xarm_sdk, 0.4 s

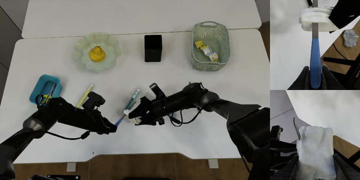R 237 44 132, -24 88 -42, -29 -48 -83, 37. L 200 123 138, -1 -64 -77, -49 -67 56, 14. Camera 8 1 887, 41 6 -91, 4 -100 -5
right.set_servo_cartesian([236.6, 44.0, 132.1, -116.8, 21.7, 4.9])
right.set_gripper_position(314)
left.set_servo_cartesian([199.7, 123.4, 138.0, 144.0, -17.9, -23.5])
left.set_gripper_position(116)

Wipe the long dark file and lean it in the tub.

right.set_servo_cartesian([272.5, 15.9, 135.5, -116.7, 21.6, -1.2])
right.set_gripper_position(0)
left.set_gripper_position(0)
